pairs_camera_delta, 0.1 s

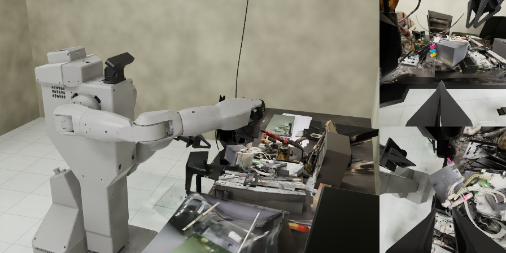R 224 66 1916, -19 63 75, 96 27 2, 31. L 88 92 2095, 88 38 -30, -39 20 -90, 0. Base. Camera 920, 0 -94 -34

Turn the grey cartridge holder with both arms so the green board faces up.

R: position x=+0 y=+0 z=+0 grip=+1 | L: position x=+0 y=+0 z=+0 | base forward=+10 left=-1 turn_left=+0.0
